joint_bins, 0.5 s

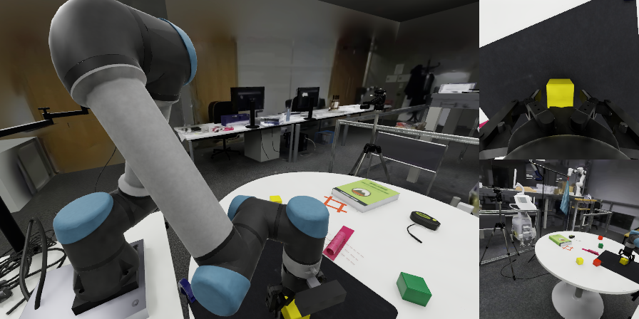R joints -232 -65 122 -147 -90 50, 406 -306 36, -1 0 -100, -98 21 1, 84. Camera 171 -492 541, 43 83 -37, 88 -47 -3

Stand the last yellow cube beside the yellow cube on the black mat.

162 104 118 162 128 168 255
